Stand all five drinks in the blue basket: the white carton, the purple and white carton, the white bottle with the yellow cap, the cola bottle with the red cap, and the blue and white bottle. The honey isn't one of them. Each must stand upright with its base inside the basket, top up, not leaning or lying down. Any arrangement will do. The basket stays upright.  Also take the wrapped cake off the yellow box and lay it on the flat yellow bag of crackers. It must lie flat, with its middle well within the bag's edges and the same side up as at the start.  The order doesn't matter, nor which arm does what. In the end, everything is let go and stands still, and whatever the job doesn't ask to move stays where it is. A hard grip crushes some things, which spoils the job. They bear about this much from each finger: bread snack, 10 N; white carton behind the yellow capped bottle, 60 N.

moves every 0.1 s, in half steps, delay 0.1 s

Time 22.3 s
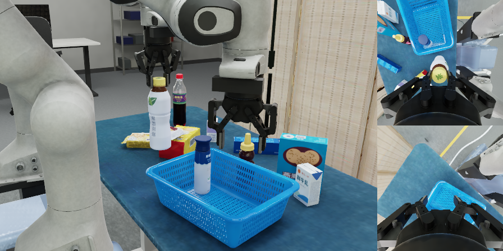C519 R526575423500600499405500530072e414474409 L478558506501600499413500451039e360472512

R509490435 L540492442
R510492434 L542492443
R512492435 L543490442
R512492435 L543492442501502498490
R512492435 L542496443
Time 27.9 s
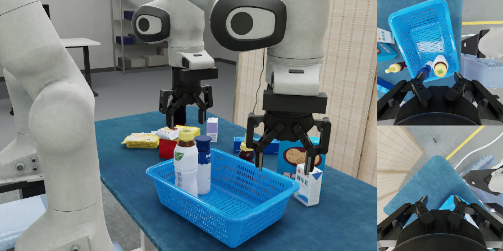C519 R543576402501600506402500518072e431471408 L496577480501600500412501452085e391472518

R530522554505490499500 L486480557499494502500
R528520557505490499500 L486494562497492501500
R528522557505488499500 L483516562499492502500
R529520555505488499500 L485526559499494502500
R529522555505490499500 L486534557498494499500
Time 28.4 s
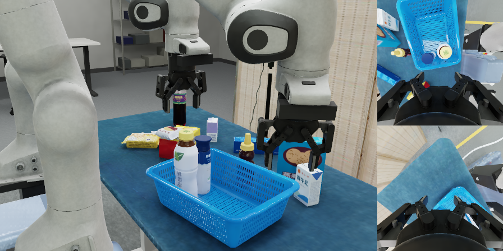C519 R550581417501599511400500507072e441470411 L492576496500600500416500446085e383470517

R529522555505490499500 L488532558498492499500
R529522555507490500500 L485530559500494500500
R529520555507490500500 L486530557500494500500
R529520555505490499500 L488530558500492500500
R530520558505490499500 L485530559500494500500
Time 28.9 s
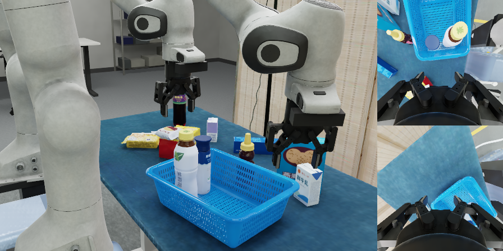C519 R557587432500599516400500497072e452471417 L489584512500600500420500440085e382470518

R530522558504490500500 L488530558500494500500
R532522555506490501500 L487532560500492500500
R529520555506490501500 L487532560500494500500
R528520557507488500500 L488532558500494500500
R528520557504488500500 L488532558500494500500
